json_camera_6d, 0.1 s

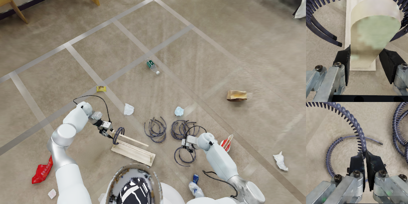R 231 331 1406, -28 34 90, 23 -88 41, 5. L -277 244 1380, 53 66 53, -36 74 -56, 38. Camera 1510, 2 -45 -89
{"right": {"position": [0.231, 0.331, 1.406], "rotation": [-0.932, -0.321, -0.169, 0.231, -0.884, 0.407], "gripper": 0.005}, "left": {"position": [-0.277, 0.244, 1.380], "rotation": [0.764, -0.109, -0.636, -0.363, 0.743, -0.563], "gripper": 0.038}}

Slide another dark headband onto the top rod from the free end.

{"right": {"position": [0.229, 0.332, 1.405], "rotation": [-0.931, -0.322, -0.173, 0.230, -0.883, 0.408], "gripper": 0.000}, "left": {"position": [-0.277, 0.244, 1.380], "rotation": [0.765, -0.108, -0.635, -0.363, 0.742, -0.564], "gripper": 0.000}}
